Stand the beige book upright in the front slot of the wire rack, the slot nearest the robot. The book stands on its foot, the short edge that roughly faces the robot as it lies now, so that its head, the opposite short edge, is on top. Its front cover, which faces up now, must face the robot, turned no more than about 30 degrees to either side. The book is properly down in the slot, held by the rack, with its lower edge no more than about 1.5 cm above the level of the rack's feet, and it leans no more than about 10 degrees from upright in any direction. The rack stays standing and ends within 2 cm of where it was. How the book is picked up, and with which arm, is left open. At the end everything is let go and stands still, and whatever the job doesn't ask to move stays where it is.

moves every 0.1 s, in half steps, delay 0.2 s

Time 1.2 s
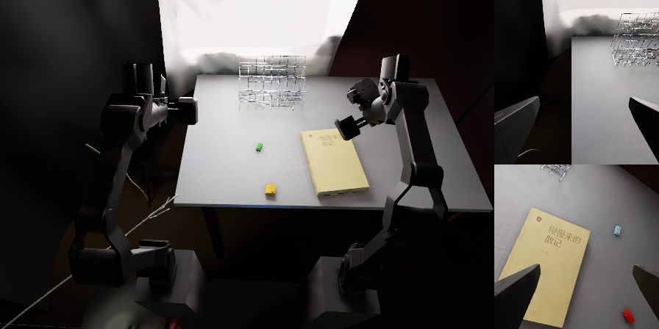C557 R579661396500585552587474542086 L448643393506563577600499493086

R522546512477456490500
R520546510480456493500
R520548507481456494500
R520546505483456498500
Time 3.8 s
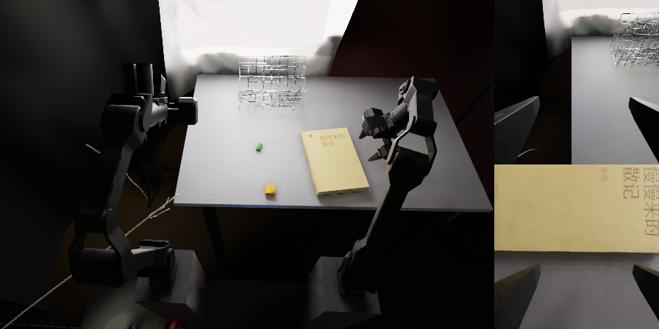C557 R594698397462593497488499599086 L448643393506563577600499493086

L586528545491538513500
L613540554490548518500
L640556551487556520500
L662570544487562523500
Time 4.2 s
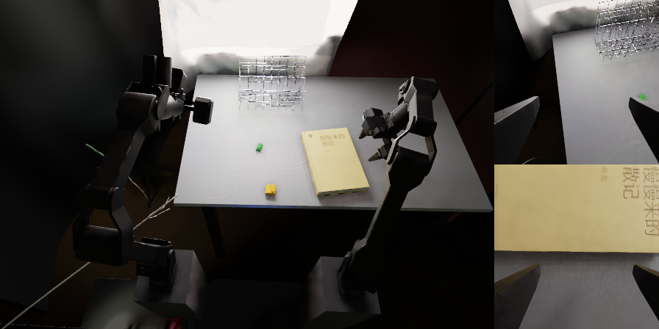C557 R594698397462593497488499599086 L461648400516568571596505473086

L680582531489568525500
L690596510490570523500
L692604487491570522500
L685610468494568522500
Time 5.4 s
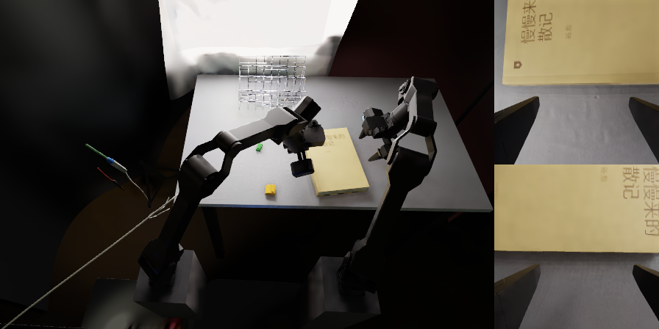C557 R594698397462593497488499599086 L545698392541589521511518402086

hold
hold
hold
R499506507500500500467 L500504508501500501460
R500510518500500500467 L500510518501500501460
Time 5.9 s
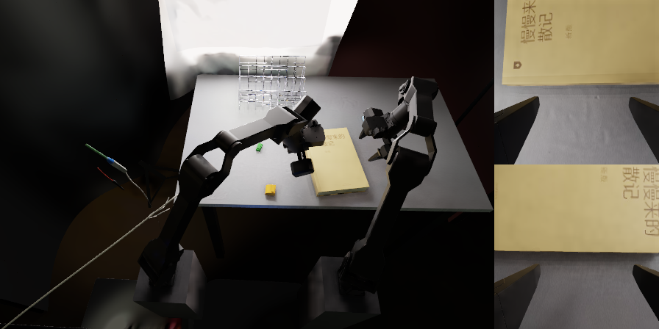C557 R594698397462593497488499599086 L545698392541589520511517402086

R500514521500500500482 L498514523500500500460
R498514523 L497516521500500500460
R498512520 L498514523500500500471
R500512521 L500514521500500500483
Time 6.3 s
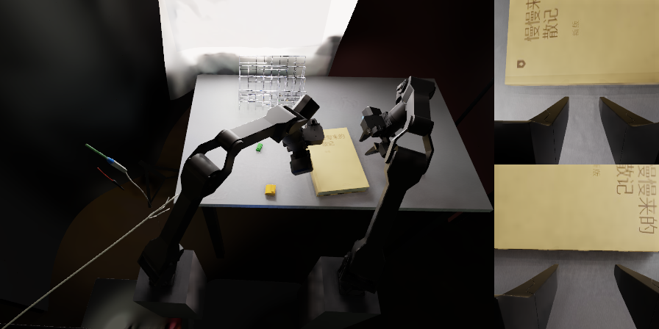C557 R594700401462593497488498599054 L545700395540589521511518402022

R498516517 L500518518
R498518514 L498520514
R500522506 L500524506
R503522503 L500526503
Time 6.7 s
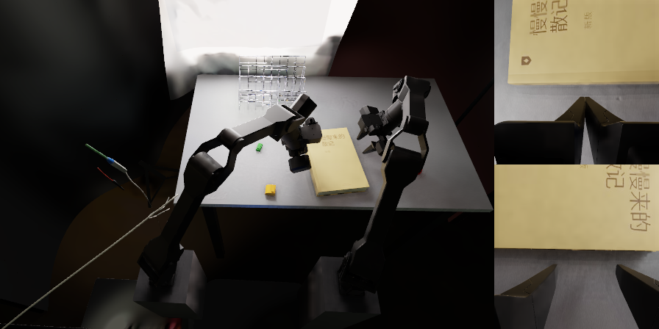C557 R593703404462593497488499599054 L544704399540589520511518402000

R500524500 L500528500
R500524500499502501500 L500528500
R493516499 L507516501
R484506497 L516504501
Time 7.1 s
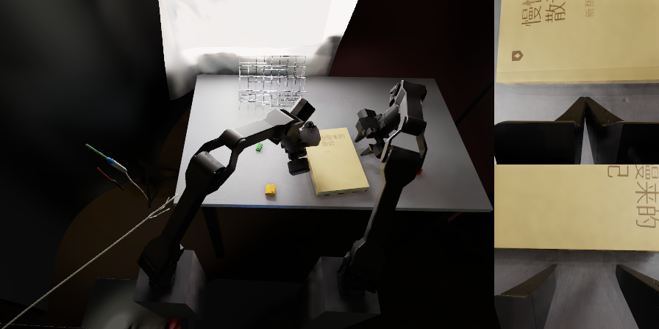C557 R593708405462593497488498599054 L544708399540589521511518402000

R484500497 L516498501
R489498498 L510498501
R493500499 L507498501
R493500499499500501500 L507498501
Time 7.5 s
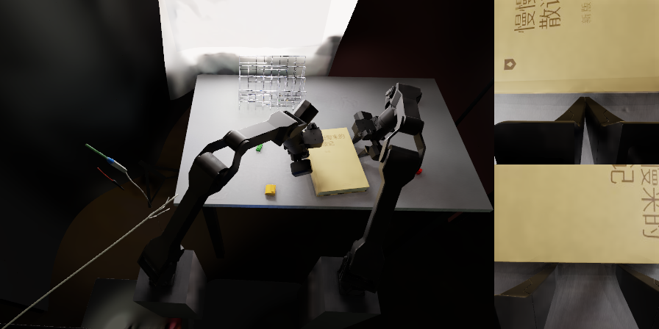C557 R590709404462592496488499599054 L547710399541589520510518402000

R493498499 L507496501503500497500
R490498499499498504500 L508496500
R486498498 L513492501503502494500
R483498498497498506500 L517488499503504494500
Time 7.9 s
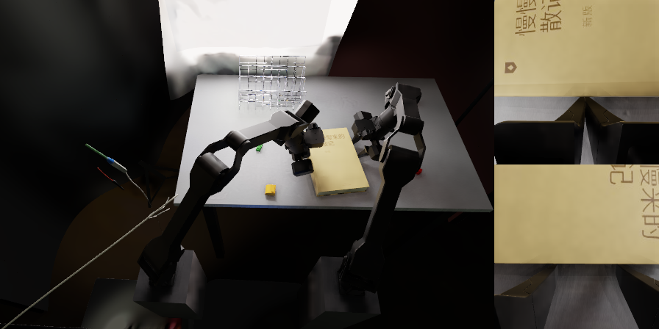C557 R590709404462592497489499599054 L548710399541589521510518402000

R483498495497498506500 L517488499503504494500
R481498497 L518488498503502494500
R481488497503498503500 L518476498508502491500
R483476498509498502500 L516466501514504491500
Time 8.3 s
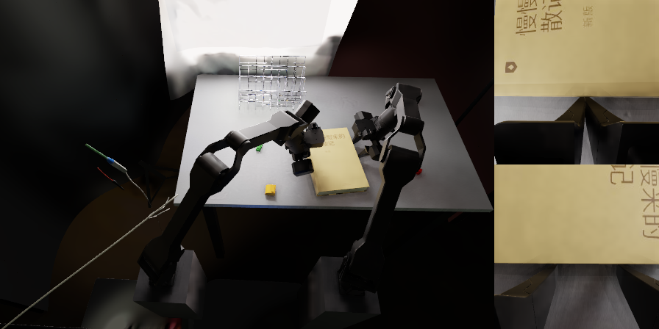C557 R591709404461592496489499599054 L548710400541589521510518402000

R481480497507498504500 L513470501511504494500
R480476498507498504500 L516464501512502492500
R480474498509498502500 L516460501514502491500
R482480500509498502500 L513468501511502491500
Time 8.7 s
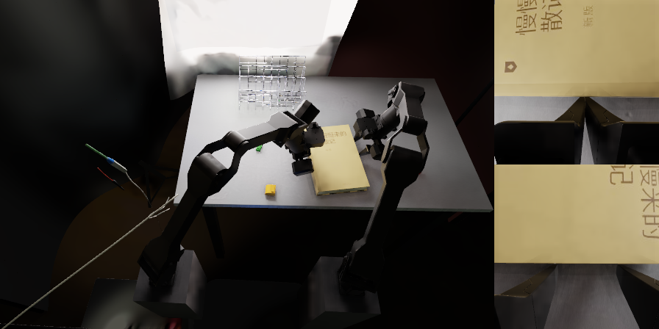C557 R591706404463593501490494599054 L548707400542587525510523403000

R480480498509498502500 L513466501511504491500
R477476498510498501500 L511464502514504491500
R479480500507498501500 L513468501512504492500
R479478500507498501500 L511466502514504491500
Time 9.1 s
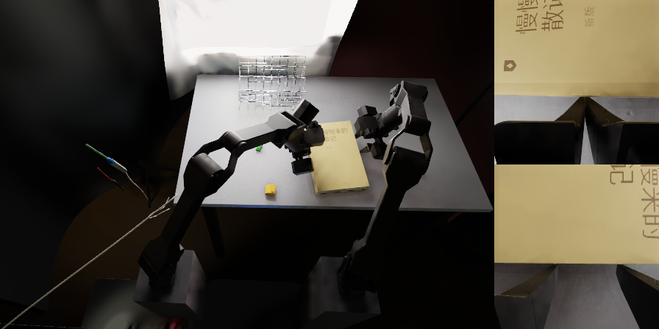C557 R590702404464593508490488599054 L548704400544584531511529405000

R477476498508498500500 L509464502514504491500
R476470500511498499500 L507462504515504489500
R476470500511498499500 L509460502515504489500
R474472498511498499500 L510460504516504488500
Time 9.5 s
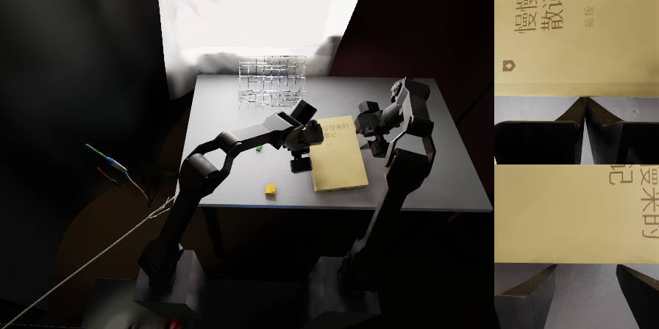C557 R590697405467593515490481598054 L547700402546581537510536407000

R476474500510498501500 L509460505515504489500
R476474500510500501500 L507460504515506489500
R473474500513500501500 L507458504517506491500
R472472501514500499500 L506456505519506491500
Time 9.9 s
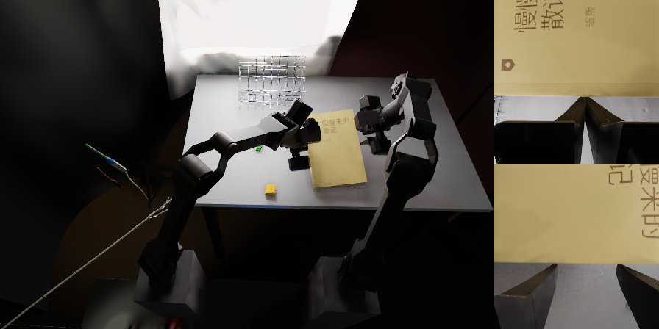C557 R588691405470593523491473596054 L546696403550576543511543411000

R472472501514498499500 L507456507518506489500
R473470500513498501500 L506458505518506489500
R477480498509498502500 L509464502512506492500
R476482500510498501500 L509464502514506494500
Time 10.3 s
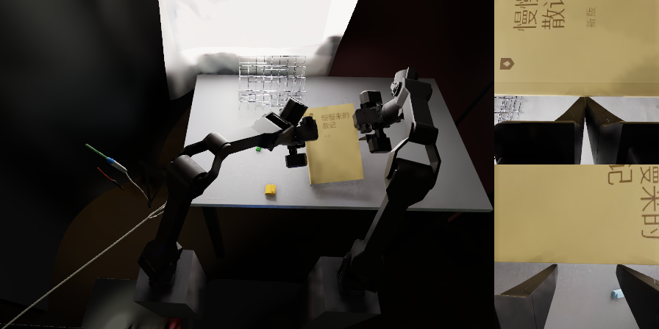C557 R587685406474591533492463593054 L544692405553569549511552415000

R472480501514498502500 L506458505518506492500
R472476501517500502500 L505454507521506492500
R472474501517500502500 L502454507521508492500
R473478500511498502500 L504460504518508492500
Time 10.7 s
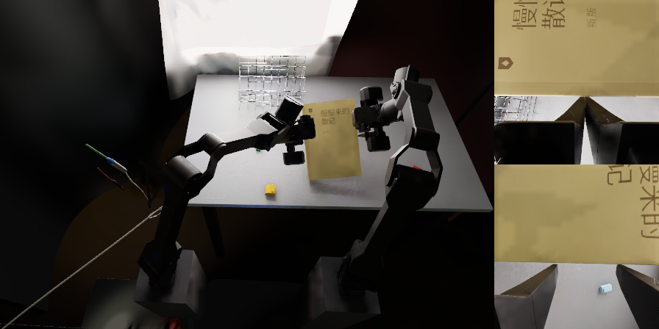C557 R585680407476587542492455589054 L543688407554564554510559420000

R472478501513498501500 L504460504518506492500
R472478501517498502500 L503458506519506493500
R469476502519498503500 L502454507522508493500
R470476503519498503500 L503454506524508495500
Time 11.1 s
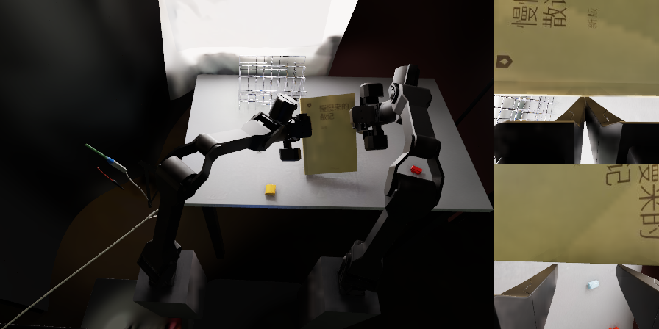C557 R583675407478583552494446584054 L541684410557557560509567427000

R470476503520500502500 L502456504524508495500
R469480504520498502500 L500456506524508495500
R469480504521498503500 L500456506524508495500
R470480503519498503500 L503460503522508496500
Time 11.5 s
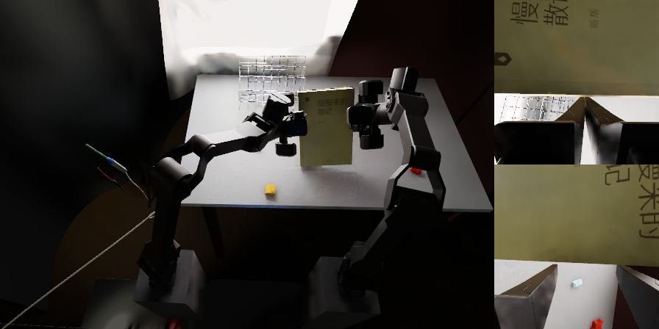C557 R580670408480575563495435576054 L538679413558548566508577437000

R469482504519498503500 L503460503522508496500
R469482504520496505500 L500460503525508496500
R469480507523496505500 L500460503525508496500
R471482506519496503500 L503462500521508498500
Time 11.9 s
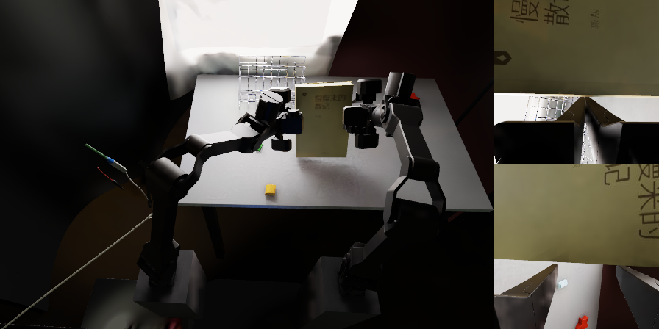C557 R577666409482565573496425566054 L535674416560538571507585448000

R471484506519494503500 L503462500521506498500
R469486507521494503500 L500464500524504497500
R466484507523494505500 L499462501525506499500
R471484506519494503500 L501468499520506499500
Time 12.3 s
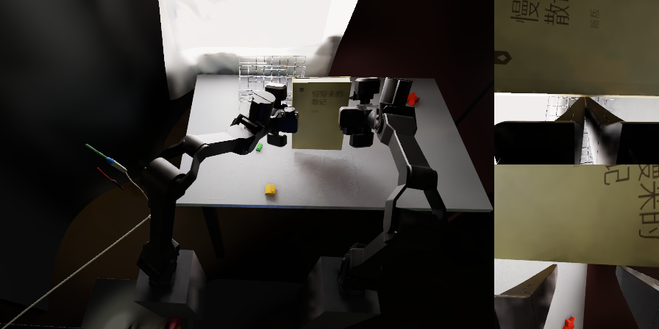C557 R574663411482554582497416555054 L532669419560528575506592460000

R469484507519492503500 L501468499520504499500
R469484510520492505500 L501468499523504499500
R467482510523492505500 L499464501525504499500
R471484506519492503500 L501468499521504500500
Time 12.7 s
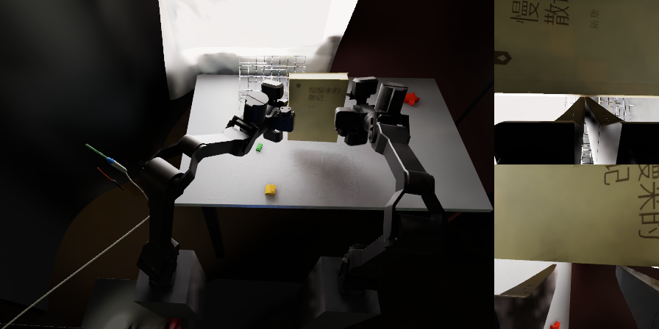C557 R571660413480542589497410543054 L529665421560519578505596473000

R469486507519490503500 L500470497520504499500
R467482510521490503500 L500470497521504500500
R465482512523490505500 L497470500524504500500
R471486509519492503500 L501472499521504500500
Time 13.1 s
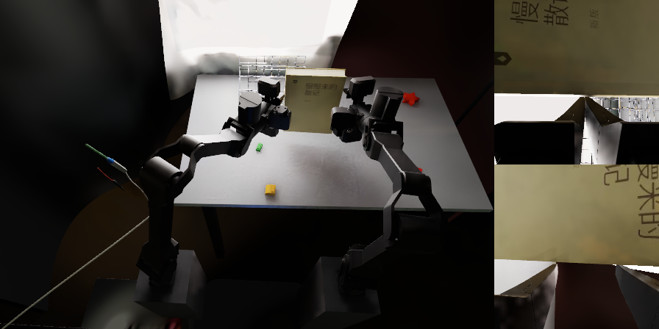C557 R568657415478529593498404529054 L526661423558508581504599487000

R469486510517490502500 L501476499518504500500
R465482514520490502500 L500474500518502500500
R464482516520490502500 L497474500521502500500
R465482514520488502500 L497472500521502500500
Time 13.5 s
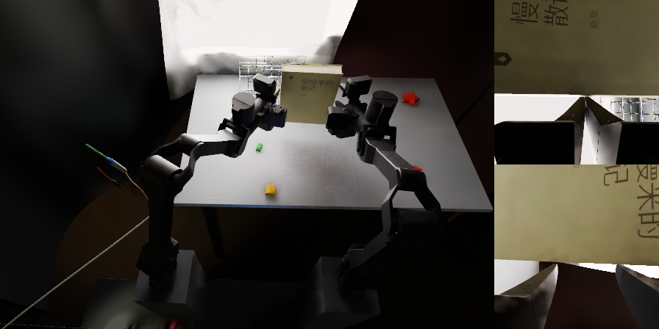C557 R565655418476516596499401516054 L523656426557498582503600500000

R467482516514488502500 L499476501516502501500
R465484517509490502500 L500476503510502501500
R465480517507490501500 L500478506508502500500
R467480519506490500500 L500480506508502500500
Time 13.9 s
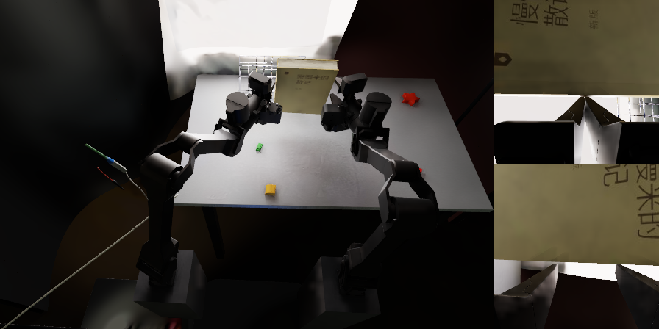C557 R561652422472505596499400505054 L519652428554490583502599511000

R467480519506490500500 L500478503507502498500
R467480519507490501500 L500478503506502500500
R465482517507490501500 L502480504507502501500
R469482513506492500500 L506482503506504500500
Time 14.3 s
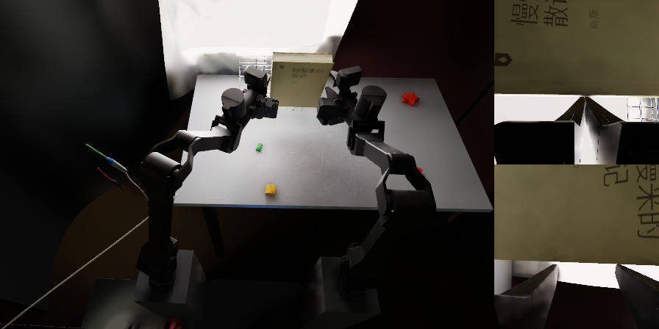C557 R558649426470502595499400502054 L516650431552486584502599515000

R471486514503492500500 L506484503504504498500
R470484516503490500500 L506484505503504500500
R467484519503490500500 L503482508
R467482519501490499500 L503482508503504500500
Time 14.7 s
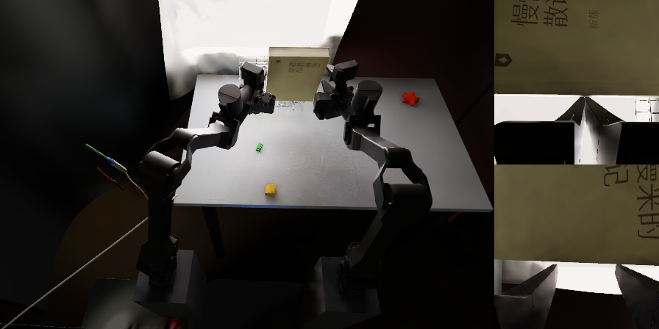C557 R555647430468500595500400499054 L513647434550484585501598518000

R467482519501490499500 L503482508501502499500
R467484519500492500500 L503482508
R467482519501492501500 L503482508501504501500
R465482517503490500500 L503484508
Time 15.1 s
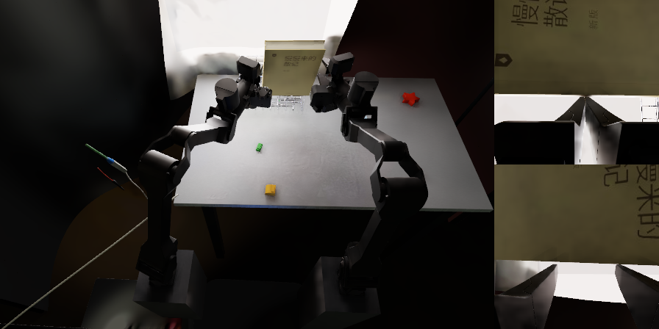C557 R553645435465500594499400499054 L510645438548484586501598518000

R467484519503490500500 L506484511503504500500
R467486519500492500500 L508486512
R466486520500492500500 L506484514
R466484520500490500500 L506484514
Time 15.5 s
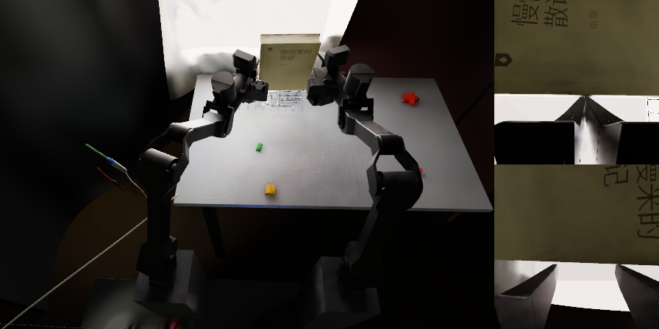C557 R550643440464499593499400499054 L507643442547484587500598518000

R466486520503490500500 L506484514501506501500
R466486520503492500500 L508484512
R465484517500492500500 L509484514501506499500
R465484517500490500500 L511486512501506499500
